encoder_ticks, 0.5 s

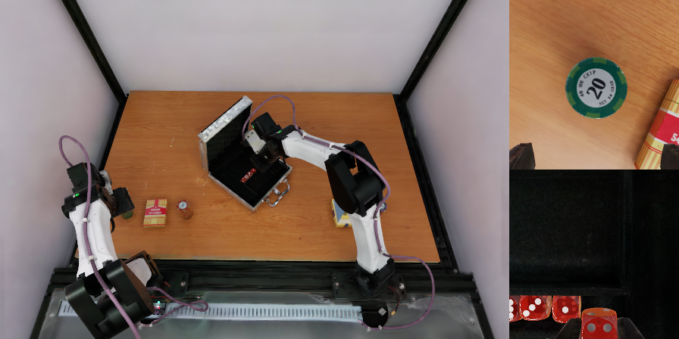R joints 37 123 90 -34 -6 -11, 391 5 55, 27 32 -91, 76 -65 -1, 14. L joints 32 56 39 -49 1 2, 194 419 117, 36 19 -91, 48 -88 1, 58. Camera -175 4 934, 52 1 -85, 1 -100 -1
2473,3442,3075,1663,1984,1918,14,2411,2688,2495,1494,2061,2076,58

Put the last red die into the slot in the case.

2474,3453,3080,1662,1989,1919,0,2411,2688,2495,1494,2061,2076,59
